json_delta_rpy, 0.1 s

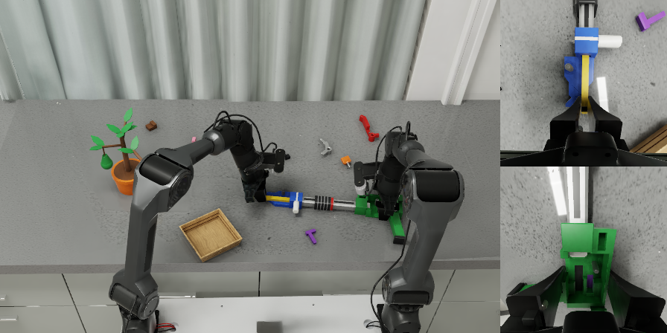R 268 -299 19, 0 0 -100, 99 -17 0, 58. L 305 10 27, -4 -28 -96, -99 15 0, 9. Camera -653 64 1065, 71 -2 -70, -2 -100 0

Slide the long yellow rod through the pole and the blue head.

{"right": {"grip": 0.18}, "left": {"position": {"x": -1.6, "y": -12.1, "z": 0.0}, "rotation": {"roll": 0.0, "pitch": -0.2, "yaw": -0.1}, "grip": 0.00}}
